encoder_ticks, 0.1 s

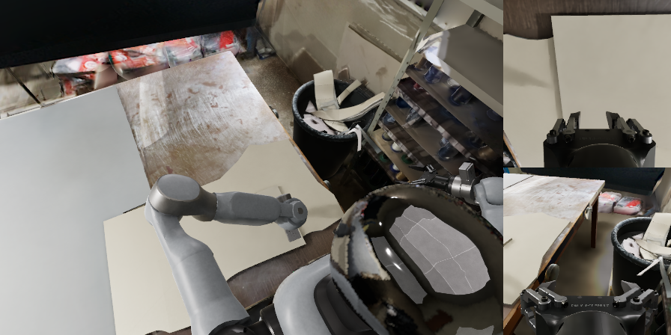R joints -125 49 90 95 36 -15 -57, 280 -589 185, 78 24 -58, 28 -96 -1, 102. L joints 159 83 -89 -109 26 24 61, 374 -93 84, 38 -15 -91, 8 99 -13, 42. Camera 0 189 1119, 50 -23 -84, -42 -91 0
627,2601,3073,3130,2457,1873,1395,102,3853,2987,1032,810,2343,2322,2737,42

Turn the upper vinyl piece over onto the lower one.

627,2601,3073,3130,2457,1873,1395,102,3867,3026,1018,847,2335,2328,2746,43
